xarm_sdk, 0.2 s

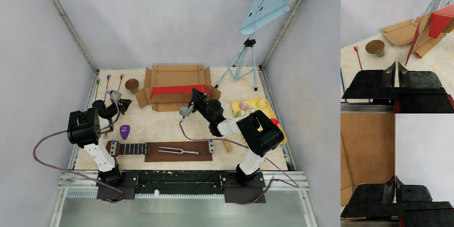R 415 -84 186, 80 60 -4, 5 0 100, 3. L 415 277 99, 78 -62 -12, -62 -79 2, 7. Camera -162 0 960, 50 4 -87, 1 -100 -4
right.set_servo_cartesian([414.6, -83.9, 186.5, 92.2, -1.4, 127.1])
right.set_gripper_position(24)
left.set_servo_cartesian([414.5, 277.5, 99.3, 169.6, -83.2, -27.8])
left.set_gripper_position(64)

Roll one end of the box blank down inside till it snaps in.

right.set_servo_cartesian([410.6, -89.7, 167.3, 94.6, -1.3, 126.0])
right.set_gripper_position(0)
left.set_servo_cartesian([414.7, 277.6, 99.3, 169.8, -83.1, -28.0])
left.set_gripper_position(66)
